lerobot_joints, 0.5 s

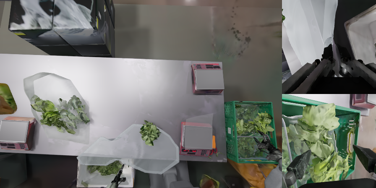R joints -95 4 89 69 -2 23 -74, 490 -696 226, 63 0 -78, 78 0 63, 88. L joints 83 38 38 -97 26 -23 -64, 257 544 20, 60 -40 -69, -58 38 -72, 9. Camera 780 316 1458, 13 -1 -99, -9 -100 0
{"right_j1.pos": -95.0, "right_j2.pos": 4.0, "right_j3.pos": 89.4, "right_j4.pos": 69.4, "right_j5.pos": -2.5, "right_j6.pos": 22.9, "right_j7.pos": -73.6, "right_grip.pos": 100, "left_j1.pos": 83.2, "left_j2.pos": 38.4, "left_j3.pos": 38.3, "left_j4.pos": -97.1, "left_j5.pos": 25.9, "left_j6.pos": -23.1, "left_j7.pos": -64.4, "left_grip.pos": 10}

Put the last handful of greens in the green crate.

{"right_j1.pos": -95.0, "right_j2.pos": 4.0, "right_j3.pos": 89.4, "right_j4.pos": 69.4, "right_j5.pos": -2.5, "right_j6.pos": 22.9, "right_j7.pos": -73.6, "right_grip.pos": 100, "left_j1.pos": 84.4, "left_j2.pos": 37.9, "left_j3.pos": 33.5, "left_j4.pos": -94.6, "left_j5.pos": 27.2, "left_j6.pos": -25.2, "left_j7.pos": -63.1, "left_grip.pos": 0}
